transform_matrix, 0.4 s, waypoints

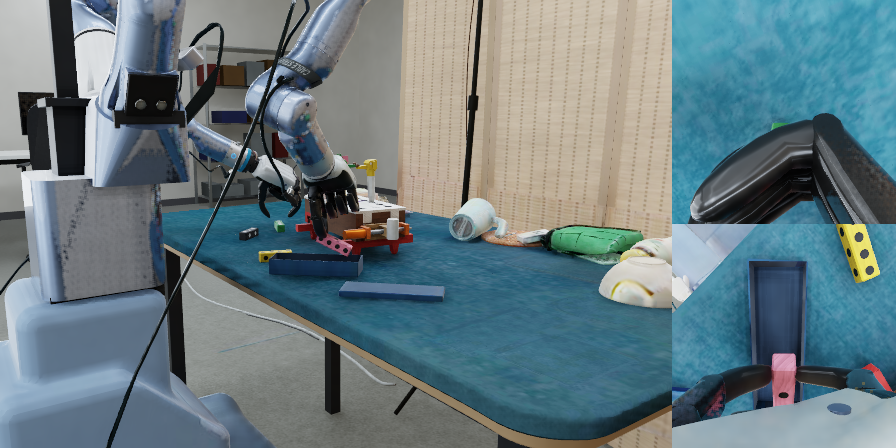R 286 -127 66, -12 10 -99, 66 75 0, 17, tips -5 98 112, -22 110 142, -25 79 89, -39 79 74, -58 82 68. L 412 283 35, 0 -1 -100, 94 -35 0, 44, tips 5 90 127, 24 127 146, 24 77 86, 39 75 74, 56 75 66. Camera -234 -966 266, 54 82 -18, 84 -55 0
right matrix: -0.745 0.657 -0.118 0.286 0.648 0.754 0.104 -0.127 0.157 0.001 -0.988 0.066; gripper: 0.017; thumb: -0.005 0.098 0.112; index: -0.022 0.110 0.142; middle: -0.025 0.079 0.089; ring: -0.039 0.079 0.074; little: -0.058 0.082 0.068
left matrix: 0.354 0.935 0.000 0.412 0.935 -0.354 -0.012 0.283 -0.011 0.004 -1.000 0.035; gripper: 0.044; thumb: 0.005 0.090 0.127; index: 0.024 0.127 0.146; middle: 0.024 0.077 0.086; ring: 0.039 0.075 0.074; little: 0.056 0.075 0.066

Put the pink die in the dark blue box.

right matrix: -0.745 0.656 -0.122 0.289 0.648 0.755 0.103 -0.127 0.159 -0.002 -0.987 0.044; gripper: 0.000
left matrix: 0.355 0.935 0.002 0.412 0.935 -0.354 -0.011 0.282 -0.010 0.006 -1.000 0.036; gripper: 0.042
